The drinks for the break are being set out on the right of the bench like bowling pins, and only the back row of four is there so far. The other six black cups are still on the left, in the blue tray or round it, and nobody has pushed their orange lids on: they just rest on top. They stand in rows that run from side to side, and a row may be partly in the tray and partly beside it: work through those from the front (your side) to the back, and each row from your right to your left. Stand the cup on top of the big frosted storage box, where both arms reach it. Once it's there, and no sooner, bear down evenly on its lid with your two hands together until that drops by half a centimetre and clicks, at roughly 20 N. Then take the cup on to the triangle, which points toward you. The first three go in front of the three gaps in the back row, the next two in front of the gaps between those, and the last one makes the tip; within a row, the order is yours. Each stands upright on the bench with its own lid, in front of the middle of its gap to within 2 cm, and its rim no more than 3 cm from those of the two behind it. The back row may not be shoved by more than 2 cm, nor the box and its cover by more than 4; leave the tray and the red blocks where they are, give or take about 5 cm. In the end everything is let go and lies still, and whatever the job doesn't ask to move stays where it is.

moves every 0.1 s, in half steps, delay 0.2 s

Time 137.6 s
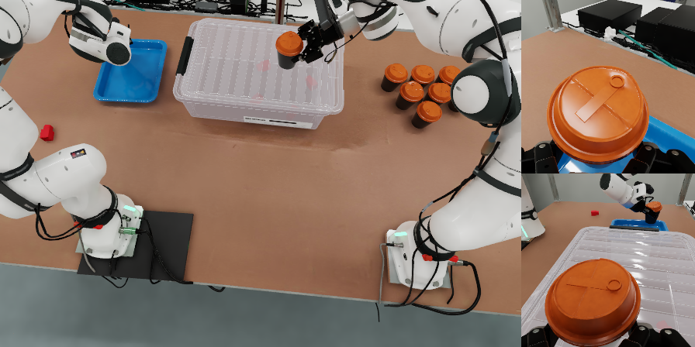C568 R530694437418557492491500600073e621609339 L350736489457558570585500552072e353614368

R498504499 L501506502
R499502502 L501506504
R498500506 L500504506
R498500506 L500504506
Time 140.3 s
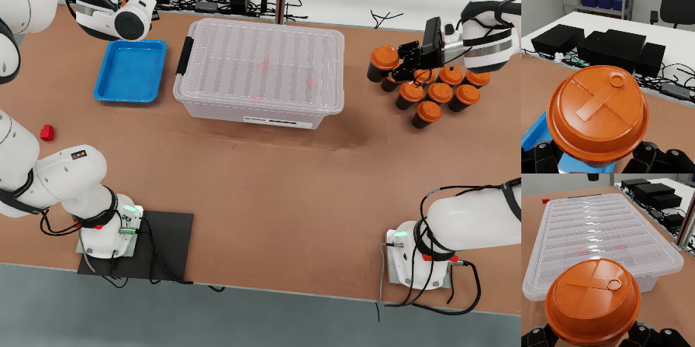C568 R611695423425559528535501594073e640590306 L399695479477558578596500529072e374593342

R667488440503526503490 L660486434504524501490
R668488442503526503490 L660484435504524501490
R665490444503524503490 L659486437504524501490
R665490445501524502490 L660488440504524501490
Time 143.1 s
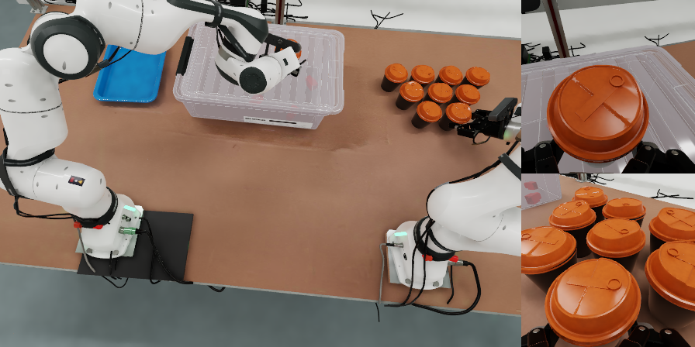C568 R697748405447560560576501566073e669611335 L528705439532560573591500459072e403616367

R500510513507502504490 L514504502506502495490
R502510509505502504514e521510498 L512504502505502497514
R503510505504502501506e518508497 L510504501502502499507
R501506502502502501516 L506504500501502498517
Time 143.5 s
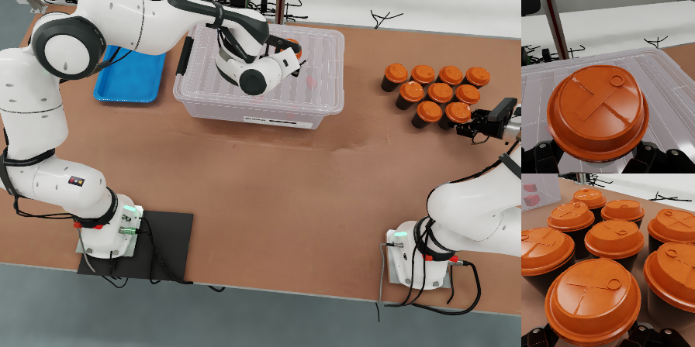C568 R697749407447558561576501565073e670612335 L528705439533558574591500459072e403616367

R500506500501500498513 L504504501501500498511
R508492488499500498509 L497488491501500498510
R517476478 L489474480
R532446462 L479456460
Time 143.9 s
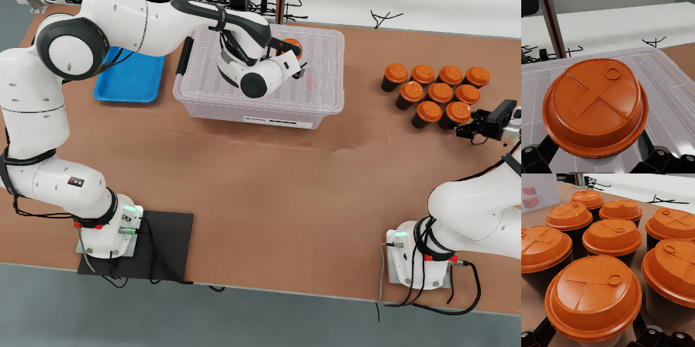C568 R698750407447557563576500565087e672613334 L529707439534558574591500459088e404617368

R542418446 L467440442
R533366445 L450426424
R518324453 L432418413
R489286467497498503460 L418414404500498506460
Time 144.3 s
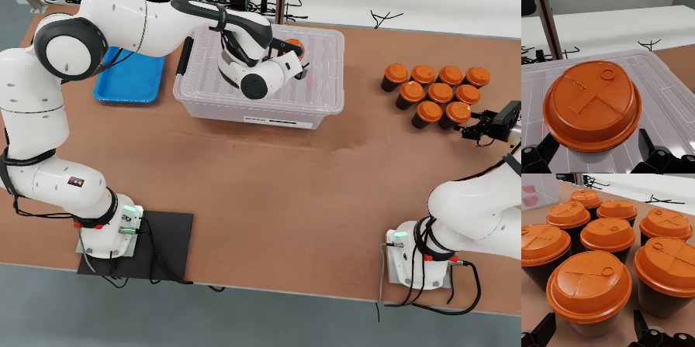C568 R703746404448557563576499565089e672611332 L531704435536557574591498458089e404615366

R462264474497496503460 L411414402500496506460
R422264483498490501460 L409420406502496507460
R393276488498486501460 L410428410504496507460
R352312499496480501460 L417448429503496509460
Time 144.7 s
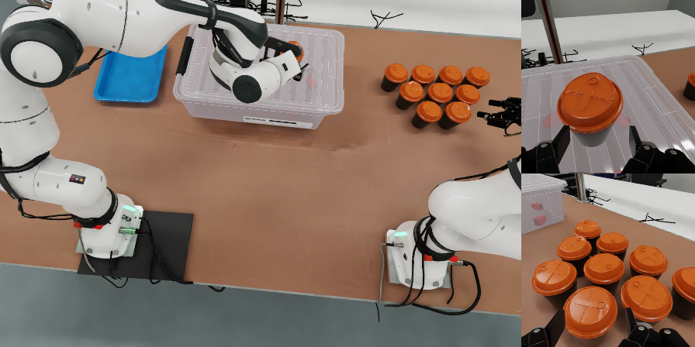C568 R707719403446557562575499566063e665600318 L528691423537557573590496457063e399605356

R324346507496474501460 L426464448502496509460
R296394518494468500467 L436482470502496509470
R284430522494464500484 L448496484502496509486
R279464525492462498491 L457504491500496508495
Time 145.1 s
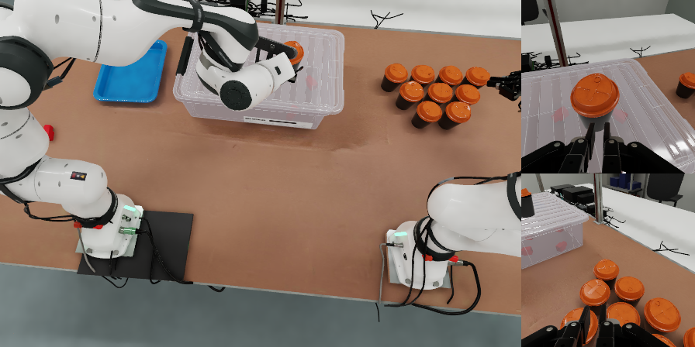C568 R689690407439556557568498574013e653591302 L523682413537556574590497457009e395596342

R283486526493462496500 L463508491498496506500
R290496531493464496500 L464506493498496506500
R293498535495466494500 L467504492498496506500
R297494543497466497500 L471500493
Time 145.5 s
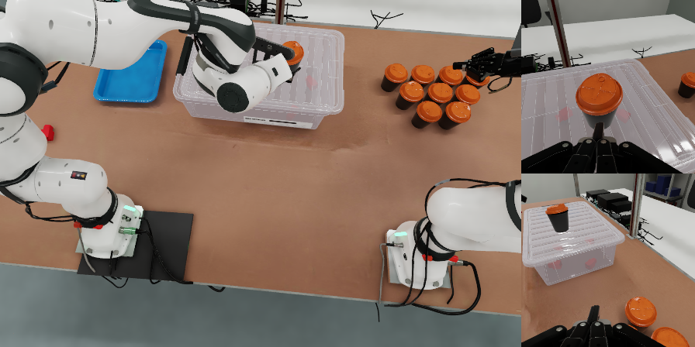C568 R655683415428555542550499587000e646589298 L521682413536556574590498457000e394595338

R299492550499468498500 L478494496
R303494557497468497500 L489490497
R304498566497466497500 L494490498
R305502571497466497500 L500494500
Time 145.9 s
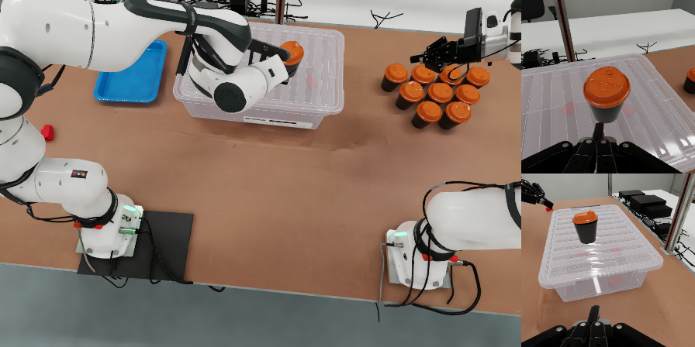C568 R622682421422556526531499595000e642590302 L517683412534558574591499459000e394594336

R303502576496466499500
R307504577496466499500 L504502501
R312504577496468499500 L504504501
R337504570497472497500 L506504502
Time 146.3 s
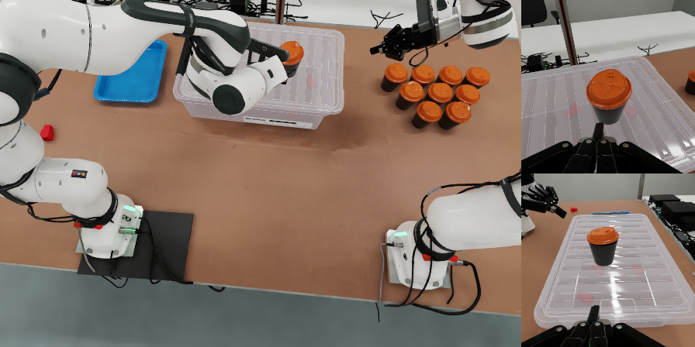C568 R590681428418556510511499599000e638593313 L516682412533557575591500459000e393593333

R358504562497474495500 L506504502
R402504548498480493500 L506504502
R435502535498484493500 L506504502
R471500520496490493500 L506504502
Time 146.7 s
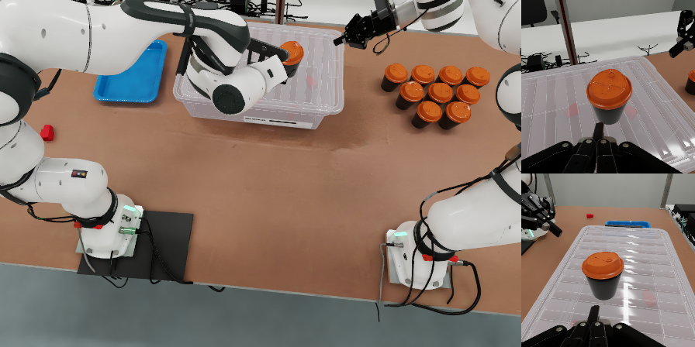C568 R564682437416555498496499600000e634599328 L516682412533557575591500459000e393593333

R493498510496496493500 L506504502
R501496502496498493500 L506504502
R505496497497498491500 L506504502
R504496495497498491500 L506502502
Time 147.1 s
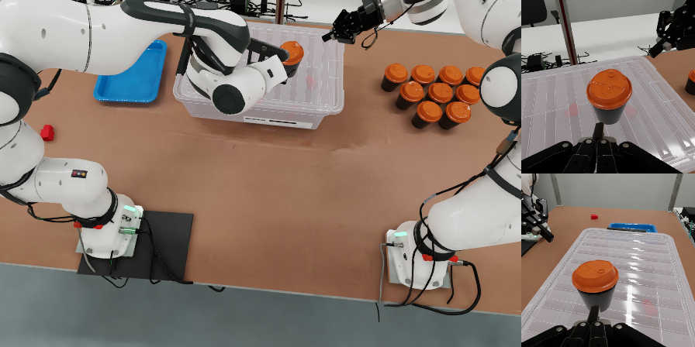C568 R557682441416554494492498600000e632604334 L516682412533557575591500459000e393593333

R504498495497498491500 L506500502
R503498497498500493500 L506498502
R501498496 L504498501
R501500496
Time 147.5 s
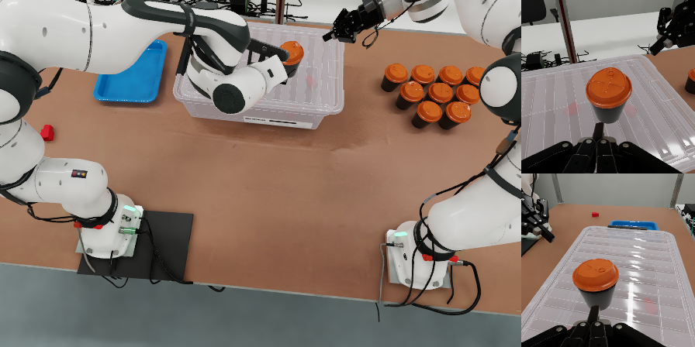C568 R558682441418556493491500600000e632604335 L516682412534558575591500459000e393593334

hold
hold
hold
hold
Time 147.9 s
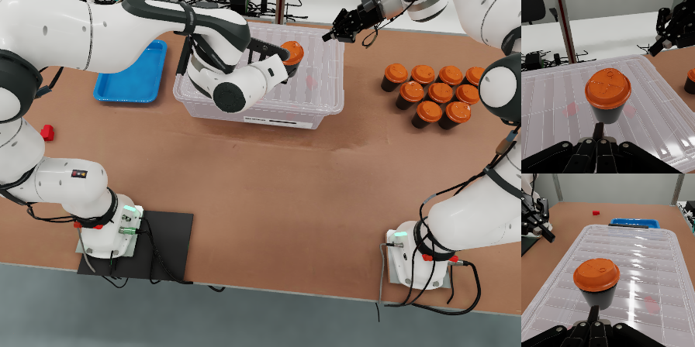C568 R557682441418557492491500600000e632604335 L517682412534558574591500459000e393593335

hold
R501496498
R499496498
R499496498
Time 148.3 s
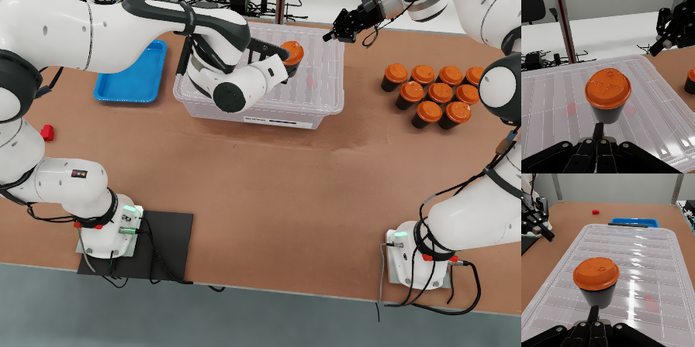C568 R558682441419557492491500600000e632604335 L517682412534558574591500459000e393593335

R501498498
hold
hold
hold
hold
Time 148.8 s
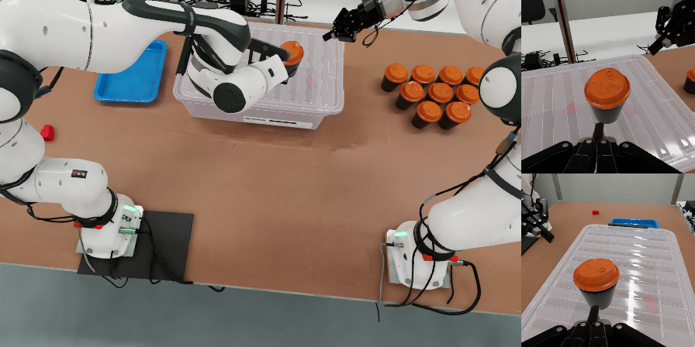C568 R558682441419558492491500600000e631604334 L517682412534558574591500459000e393593335

hold
R490502497 L503498511
R480502496 L506498521
R451500496 L517500549
R426500494 L529502571
R406498494 L542508590
R394498497 L551514601
R401498501 L551520595494504498500
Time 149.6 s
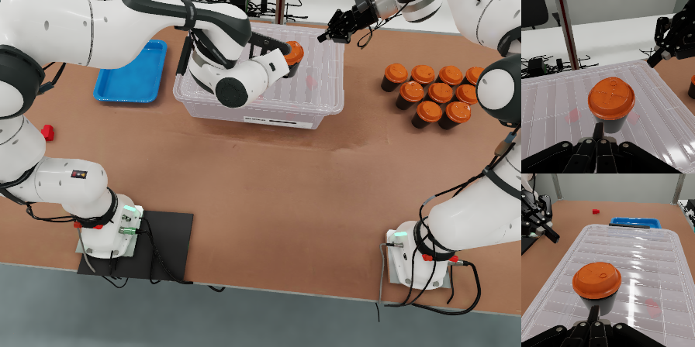C568 R552682440419559492491500600000e629604334 L518680418533556576592501460000e394595338

R412500507 L549522586494504498500
R437512514498500506500 L540530562
R454524520498500508500 L532534541
R472530525498502508500 L523532520
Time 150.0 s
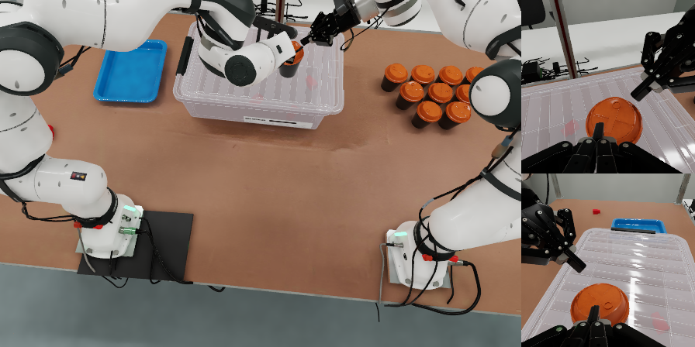C568 R538682437420560492490500600000e626604333 L522682431533558574591500459000e396601351

R479530527500502508500 L517524507
R480524525500502508500 L513516504
R480518523502500509500 L510510503
R479516521502500509500 L509510505
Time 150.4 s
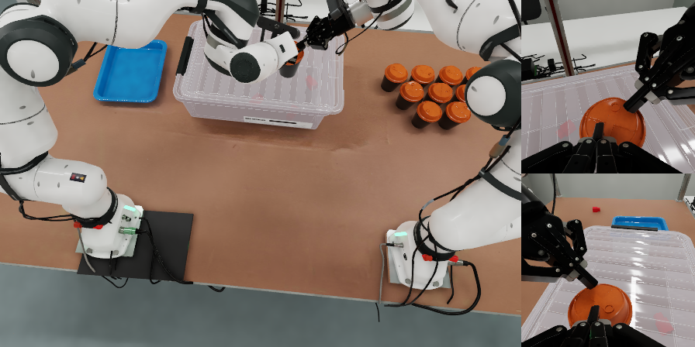C568 R536686436421561492491501600000e624605334 L525687434534559573591500458000e397605357

R482518519502500509500 L507512504
R482520519502500509500 L508516502
R480524517502498509500 L508520502
R480522517502498509500 L506520502
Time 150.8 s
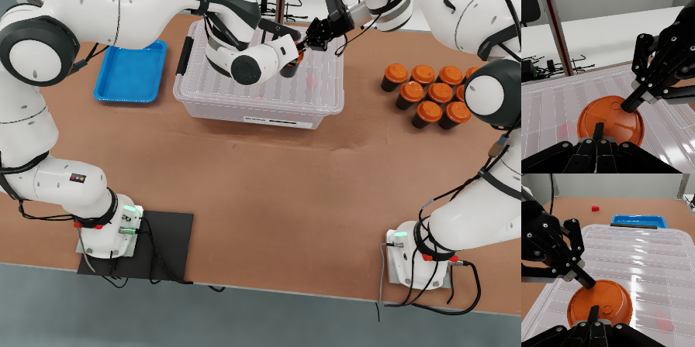C568 R536687437421561492492502600000e624605335 L525688434534558574590502457000e398606358

R483520516502498509500 L506518502
R483520516502498509500 L506518502
R483520516502498509500 L506518502
R483520516502498509500 L506518502
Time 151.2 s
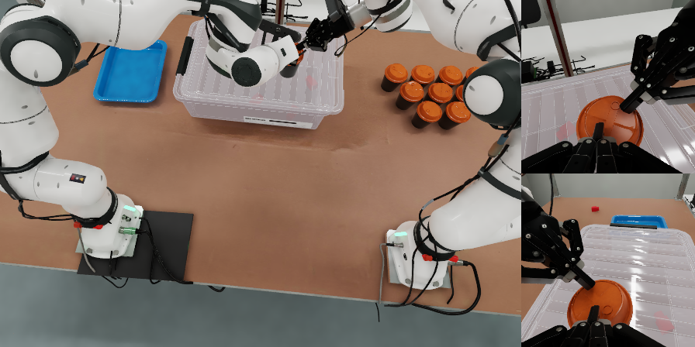C568 R536688437421560492491501600000e624605335 L525688434534558574590502457000e398606358

R483520516502498509500 L506518502
R485518516502498507500 L504516501
R488516513 L504516499
R493512510 L502514501
R496506507 L500508500
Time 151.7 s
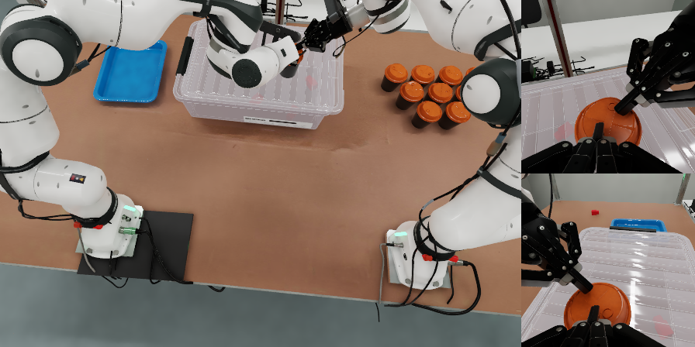C568 R535689438419558492491500600000e624607337 L526689434534557575591500458000e398606358

R499506502 L499508496
R502506501 L499508496
R502504501 L499508496
R502504501 L499508496
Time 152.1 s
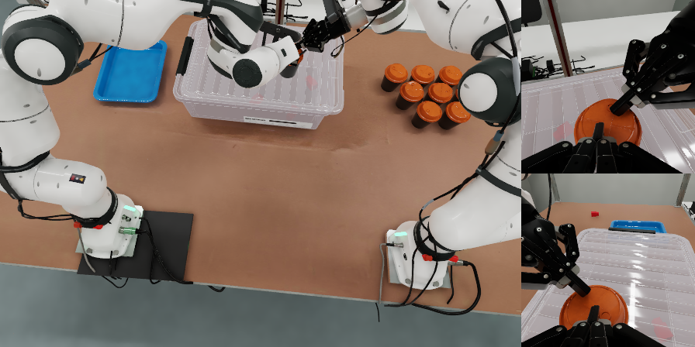C568 R534689439418557492491500600000e624608338 L526690435534557575591499459000e399607359

R502504501 L499508496
R502504501 L499508496
R502504501 L499508496
R502504501 L499508496
R502504501 L499508496
R502504501 L499508496
R502490501 L499492496
R502474501 L499478496
R502450501 L498452493
R502426499 L496428493
R518422495 L479418487
R535422488 L456410487
R558446480497500497540 L411416475
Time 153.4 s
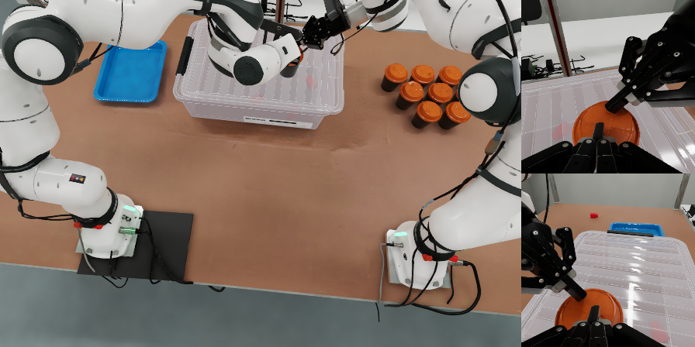C568 R533686440418556493491499600000e624608338 L527688435534558574591498459000e398606358

R575466475495500494540 L373426464505502506500
R575490473495500494540 L339438453506500508540
R572508470498500493540 L318446447509498511540
R560520468498498493540 L318454447511494512540
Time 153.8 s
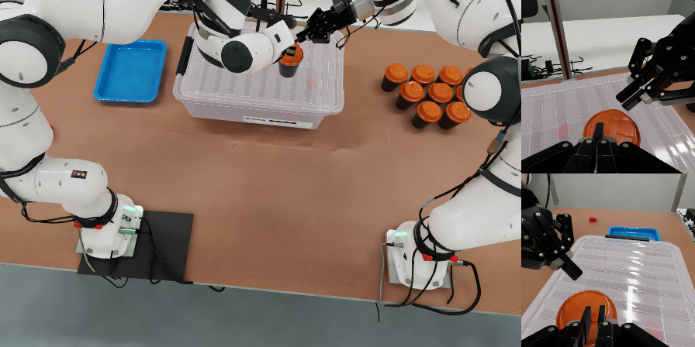C568 R538683442417555493491499600021e626607338 L522679434538559571590493457001e393601352

R550524467499498496540 L325458451515492513540
R542524471499498496537 L357464463515492513540
R539526476501498496523 L387464474515492511540
R536528484501500498510 L424468483514494508537
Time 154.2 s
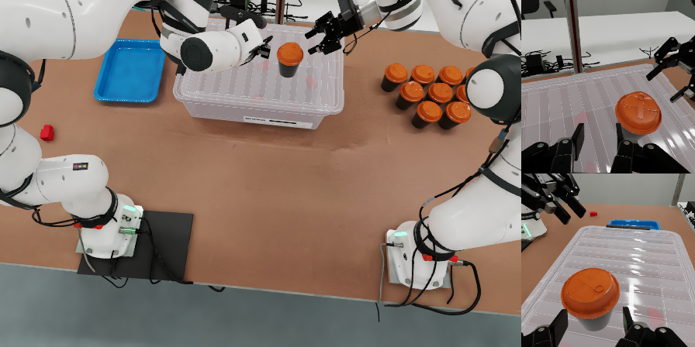C568 R544689441418556493491500600073e628607338 L502675427539560569589493456046e390591328

R535530490 L453474490511496505525
R530526492 L469478493507496504512
R526518495 L476480495506496502500
R518502497 L478480496506498502500
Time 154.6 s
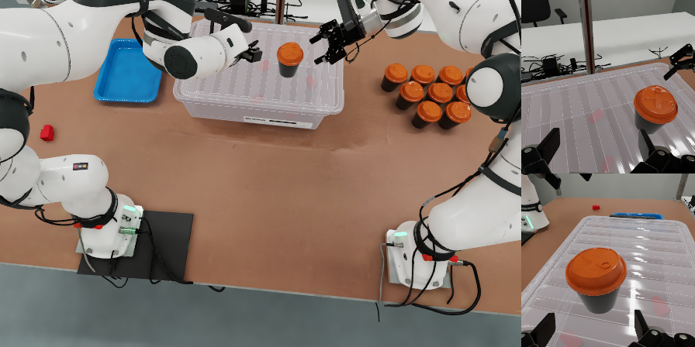C568 R548697439419557492490500600089e628608339 L493674425536559573590498457089e391590314

R514486496 L478478496505498504500
R511476497 L480476496507498504500
R509472497 L484474497508498502500
R509472497 L491476495508498500500
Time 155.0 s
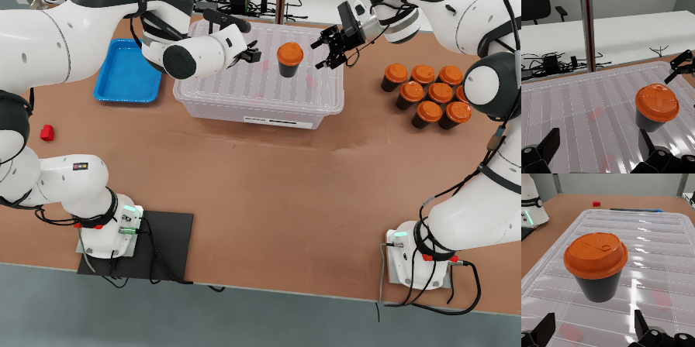C568 R550702439419557491490501599089e629609340 L492674425535560572591497458089e391590313

R509472497 L495480496506498502500
R510472495 L498486499
R509476492 L500494500
R505480489
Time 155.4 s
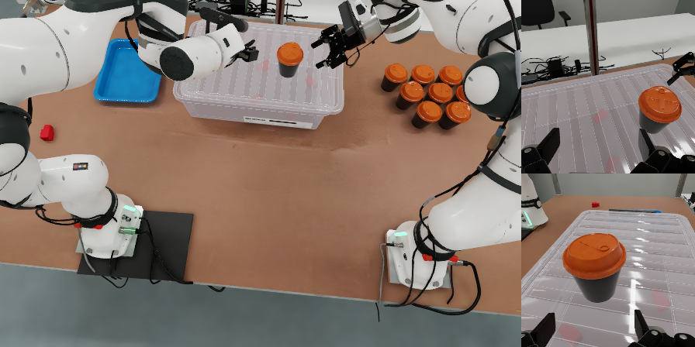C568 R550701439418557492491500600089e629609340 L490671424534558574591499459089e392590308

R502490486 L503506503
R500498485 L503506503
R499504489 L503506503
R497506495 L506506502
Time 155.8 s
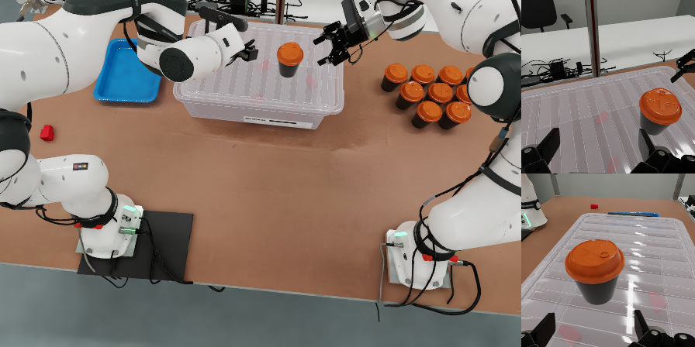C568 R551698439418557493491499600089e629607338 L490670424534557575591500459089e392590306

R498504499 L506508502
L506508502
R499500504 L506508502
R499500504 L506506502
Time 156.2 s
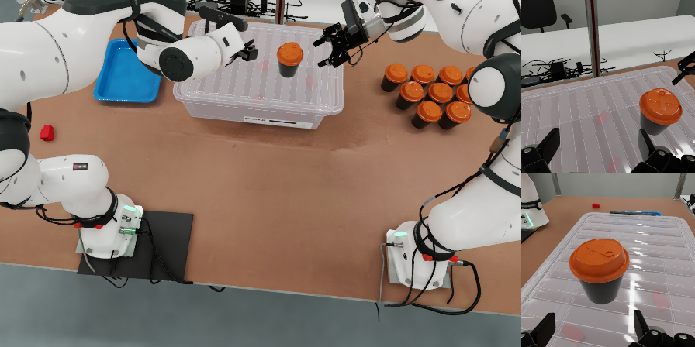C568 R551698438418557493491500600089e629607338 L490670424534557575591500459089e392590306

R499500504 L505504504
R499500504 L505498504
R499500504 L505494504
R499500504 L505492504
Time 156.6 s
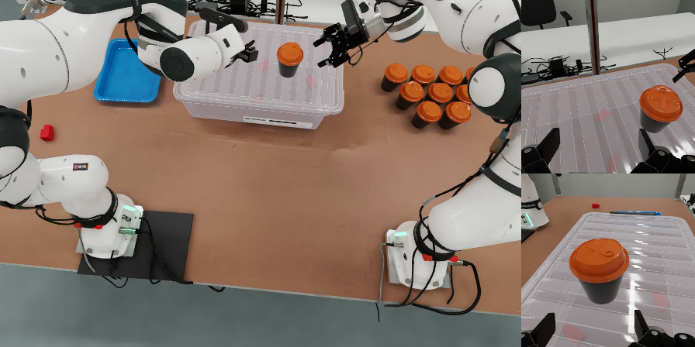C568 R551698438418557493491500600089e629607338 L490672424533558574591500459089e392590307

R499500504 L503492503
R499500504 L502496501
R499500504
R499500504
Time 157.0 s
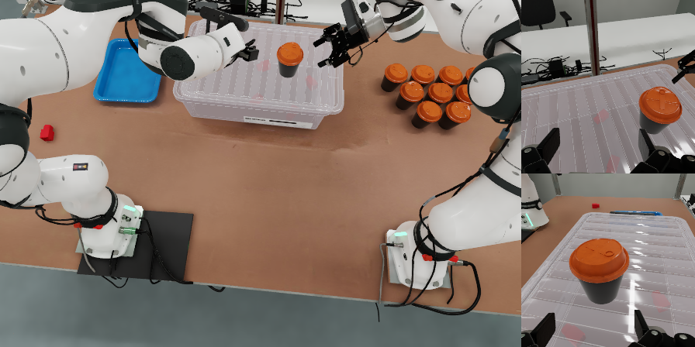C568 R551698438418557493491500600089e629607338 L490671425534558574591500459089e392590308

R499500504
R489502503
R479506502
R463512499
R448516501
R441522503
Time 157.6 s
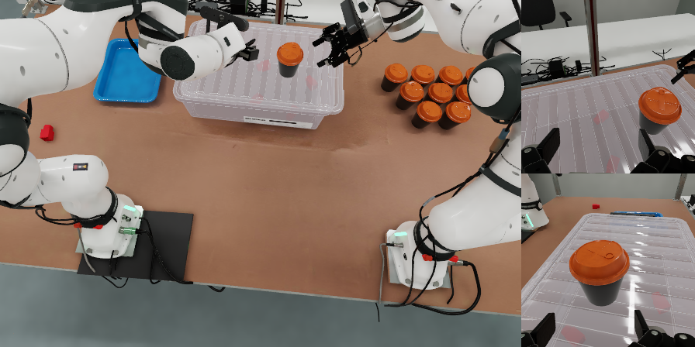C568 R550698438418557492491500600089e628607338 L491671425534558574591500459089e392590308

R436526506
R445526508
R457524510
R475518513
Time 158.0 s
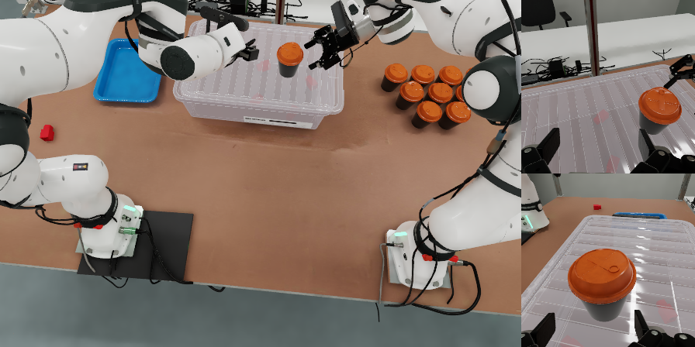C568 R542699436418557492490500600089e626607338 L491671425534558574591500459089e392590308

R485512514
R492510514
R492508514
R492510512
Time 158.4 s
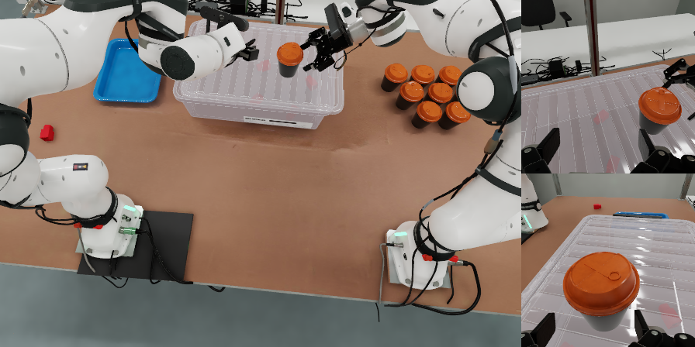C568 R539701436418557492490500599089e624608339 L491671425534558574591500459089e392590308

R492510512
R484512510
R479510506
R472510502
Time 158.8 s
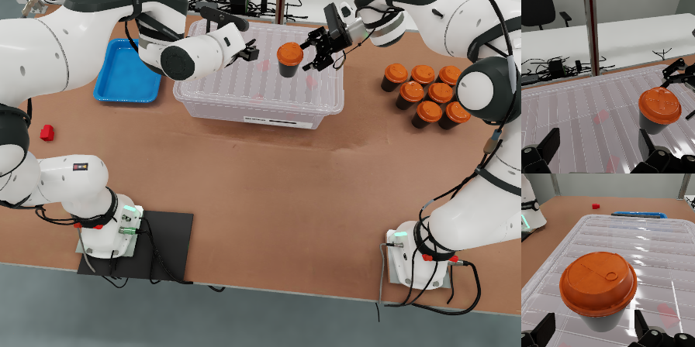C568 R538701436419558492491500600089e624609339 L491671425534558574591500459089e392590308

R468508501
R469508499
R467508498
R475506499
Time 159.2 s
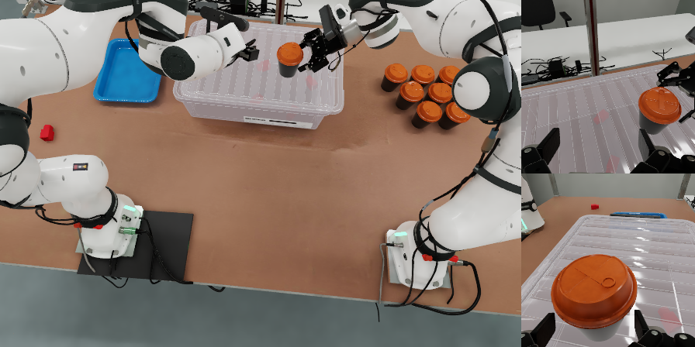C568 R534703437418557493491500600089e623610341 L491671425534558574591500459089e392590308

R485504500
R493502502501500498492
R498500501500500500492
R498500501500500500488
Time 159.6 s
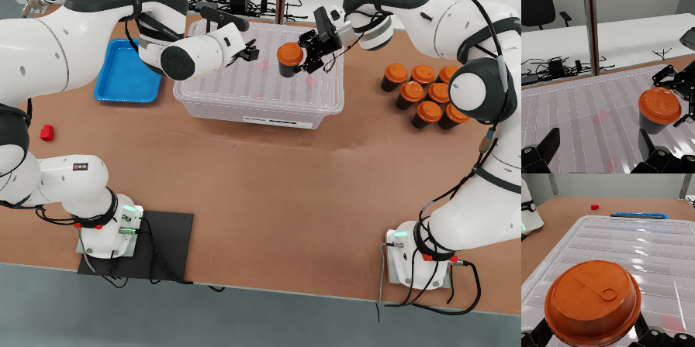C568 R531704436418557492491500600089e622611341 L491671425534558574591500459089e392590308

R498502499500500500495
R498502499500500500491
R498502499500500500495
R498502499500500500476
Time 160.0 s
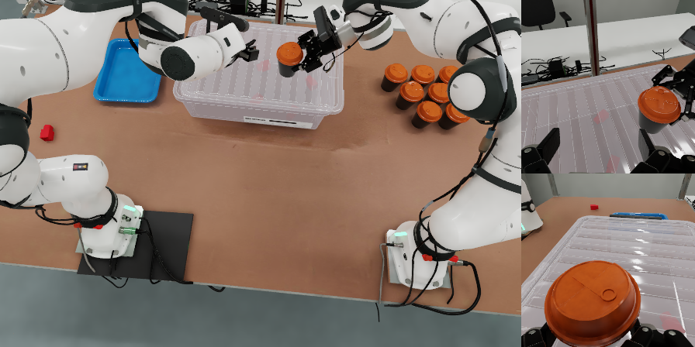C568 R531704437418557493491500600077e622611342 L491671424534558574591500459089e392590308

R499504498501498498480
R499492498501500498460
R501482498501500498460
R502460501501500498460
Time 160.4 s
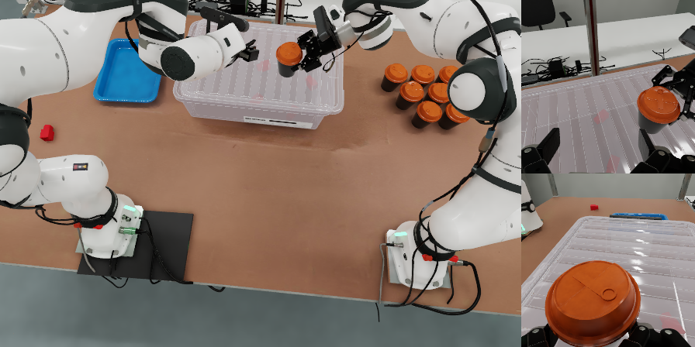C568 R530704437418557493491500600073e622611342 L491671424534558574591500459089e392590308

R504440499
R507440496
R512444489
R515460484
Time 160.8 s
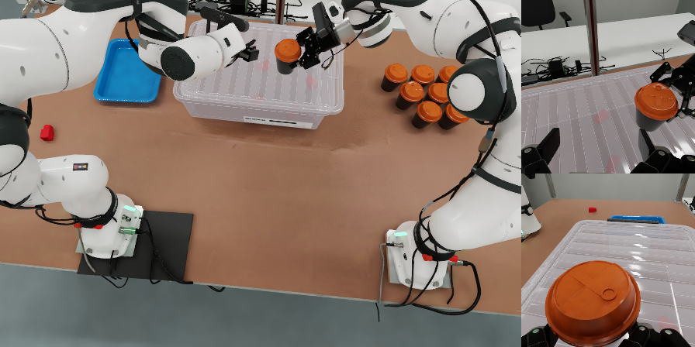C568 R529700438418556494492500600073e621611341 L491671424534558574591500459089e392590308

R517474480499494496490
R518482481499494496490
R518486481499494496490
R518488482499496496490
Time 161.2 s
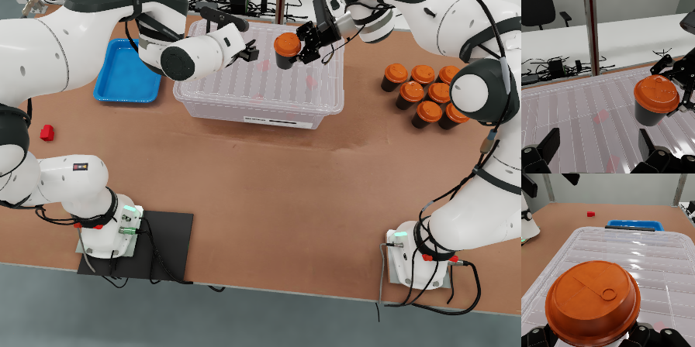C568 R528696439417556494493500600073e622610340 L491671424534558574591500459089e392590308

R520488483499496496490
R517488484
R515490486
R510494488
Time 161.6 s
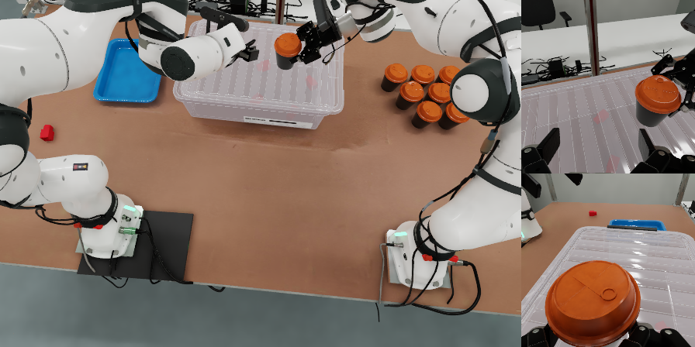C568 R529695438418556493492500600073e622610340 L491671424534558574591500459089e392590308

R507500490
R504504493
R503504497
hold
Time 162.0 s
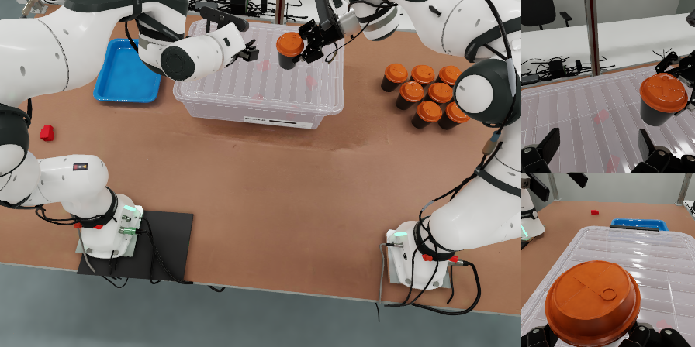C568 R530694437418557493491500600073e622608338 L490671425534558574591500459089e392590308

hold
R499500504
R499500504
R499500504
R497500503
R497500503
R497500503
R497500503
R511500499
R525500493500504500490
R565500478500512500490
R602498460502518501490
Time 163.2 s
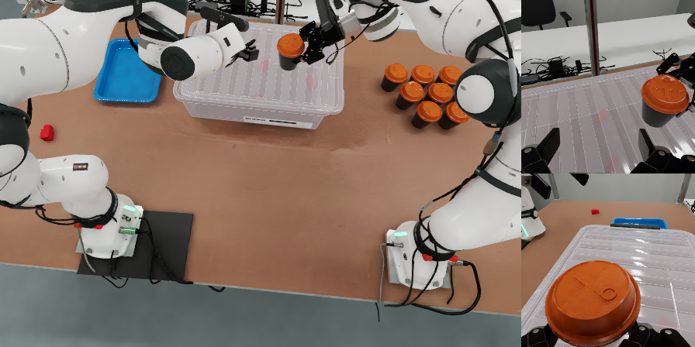C568 R531694436418557493491501600073e623608337 L490671425534558574591500459089e392590308

R641494442502526501490
R668488428501530502490
R682486417501532502490
R684486411501534502490
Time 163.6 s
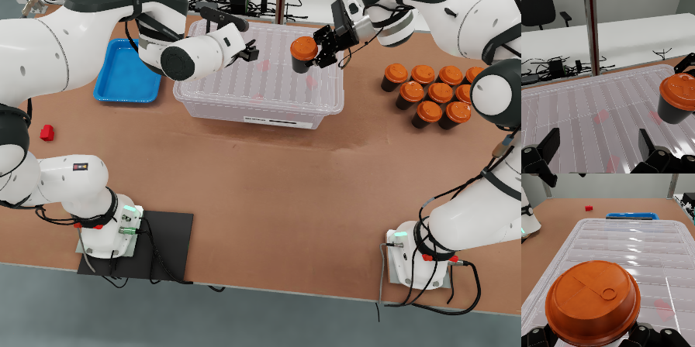C568 R545696433419558499499501600073e627602331 L490671425534558574591500459089e392590308

R680486410503534503490
R675486413503534503490
R672486414503534503490
R671484418503534503490
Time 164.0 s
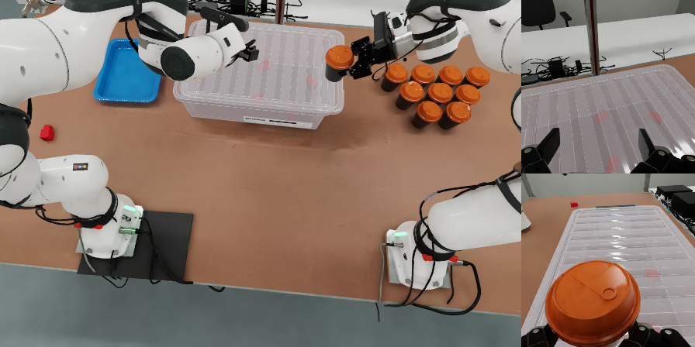C568 R574695423420559512515501599073e634593315 L490671425534558574591500459089e392590308

R668482421503534505490
R666480421505534506490
R666480421505532506490
R666480421503530503490
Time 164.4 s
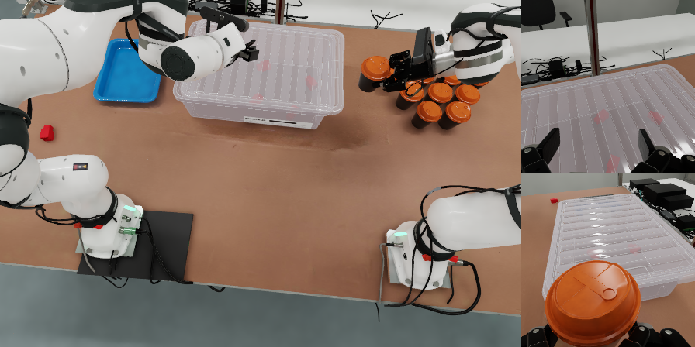C568 R602696413424559526533501594073e638589298 L490671425534558574591500459089e392590308

R666480421503530503490
R666480423503530503490
R665480425505530504490
R666480427505530504490
